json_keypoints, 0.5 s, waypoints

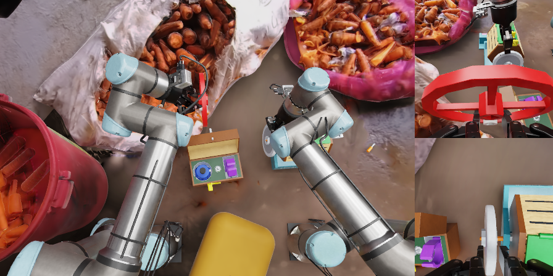R 413 -158 221, -22 12 -97, 7 -99 -14, 24. L 477 132 371, 3 -58 -81, -100 -6 1, 33. Camera 136 112 1256, 24 -1 -97, -2 -100 1
{"right": {"points": [439.6, -172.7, 337.5, 411.7, -136.2, 224.4, 414.5, -179.7, 218.3]}, "left": {"points": [473.1, 201.6, 468.9, 450.6, 130.1, 371.5, 503.1, 133.4, 371.2]}}

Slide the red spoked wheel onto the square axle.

{"right": {"points": [444.3, -274.0, 446.4, 416.6, -218.8, 341.3, 440.9, -251.9, 326.5]}, "left": {"points": [503.2, 20.9, 480.1, 497.5, -49.0, 382.2, 517.4, -47.7, 382.1]}}
